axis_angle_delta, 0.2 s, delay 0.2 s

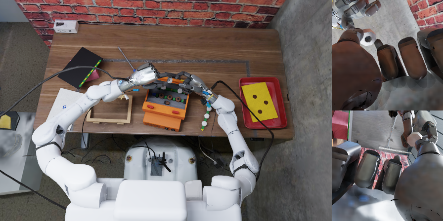R 537 -88 247, -21 86 46, -85 -40 34, 38, tips -21 -133 249, -19 -179 249, -3 -137 150, 18 -140 143, 34 -152 127. L 529 -34 284, 24 -78 -57, 50 -40 76, 25, tips -44 149 236, -44 182 237, -19 146 142, 0 150 132, 19 159 122. Camera 29 -29 1306, 32 0 -95, 3 -100 1

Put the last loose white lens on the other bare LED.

right position: -0.2 1.7 1.2; rotation: 0.74 0.08 -0.67 0.9; gripper: 4.0; thumb: 0.0 0.0 0.0; index: 0.0 0.0 0.0
left position: -0.1 0.0 -0.1; rotation: 0.29 0.69 -0.66 0.3; gripper: 1.2; thumb: 0.0 0.0 0.0
